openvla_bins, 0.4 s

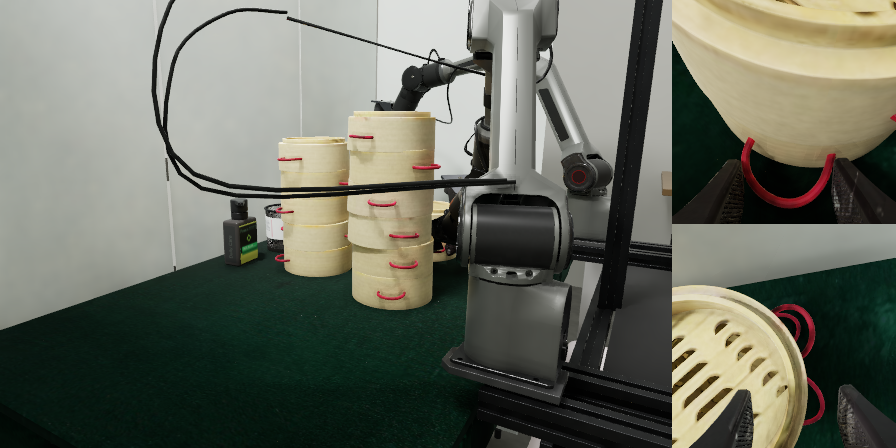R 122 -186 1342, -37 79 49, 63 -17 76, 41. L 200 48 955, -23 52 82, 95 -5 30, 41. Camera 289, 0 -98 -22

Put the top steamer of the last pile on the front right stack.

123 143 136 128 128 128 107 128 128 128 128 128 128 0
